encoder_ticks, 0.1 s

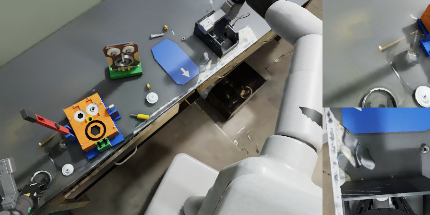R joints 30 79 -51 -45 18 -18 72, 304 -624 30, 11 23 -97, 90 -43 0, 31. L joints -62 39 78 -61 -47 39 -30, 591 205 27, 35 -35 -87, -71 -70 0, 33. Camera 193 22 965, 16 -28 -95, -87 -49 0
2394,2948,1463,1533,2256,1844,2871,31,1343,2487,2933,1353,1511,2487,1703,33

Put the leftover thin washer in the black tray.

2394,2948,1463,1534,2256,1843,2871,0,1345,2485,2933,1354,1511,2487,1703,34
